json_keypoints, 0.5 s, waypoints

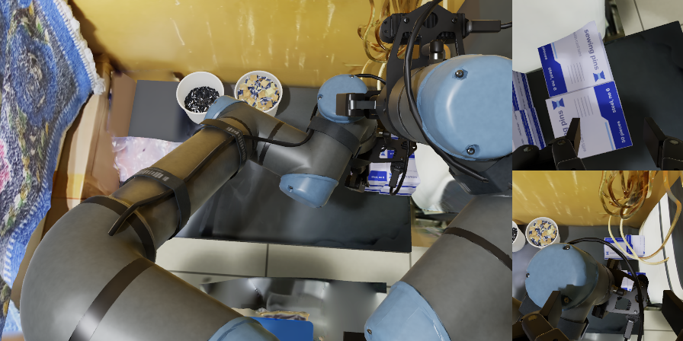R 371 -143 442, 46 0 -89, 4 -100 2, 88. L 393 -179 114, -1 -30 -95, -96 26 -7, 57. Camera 69 -3 1028, 32 5 -95, 8 -100 -3
{"right": {"points": [316.6, -143.6, 548.6, 368.8, -89.7, 440.7, 373.7, -197.1, 442.9]}, "left": {"points": [394.0, -142.8, 228.2, 355.4, -169.3, 111.2, 429.7, -189.0, 116.5]}}

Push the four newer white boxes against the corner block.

{"left": {"points": [349.3, -177.9, 214.4, 349.2, -169.4, 88.7, 395.3, -227.5, 108.1]}}
